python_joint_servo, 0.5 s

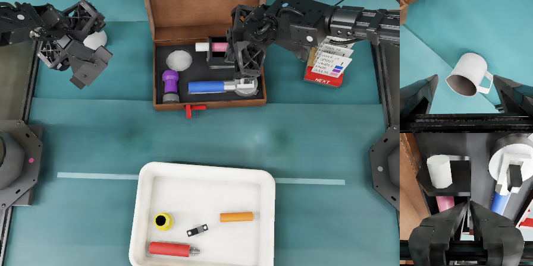R joints -33 17 13 8 38 136, 245 -57 79, 12 34 -93, -99 -5 -15, 3. L joints 46 -11 43 16 36 81, 267 259 109, 40 -15 -91, -60 70 -38, 69. Camera -159 -11 792, 30 3 -95, 2 -100 -2
right.servo_j([-0.574, 0.298, 0.231, 0.145, 0.667, 2.380])
right.gripper.move(0.003)
left.servo_j([0.804, -0.196, 0.748, 0.277, 0.631, 1.421])
left.gripper.move(0.069)

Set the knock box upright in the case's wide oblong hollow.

right.servo_j([-0.574, 0.294, 0.225, 0.146, 0.667, 2.374])
right.gripper.move(0.000)
left.servo_j([0.888, -0.176, 0.736, 0.416, 0.638, 2.090])
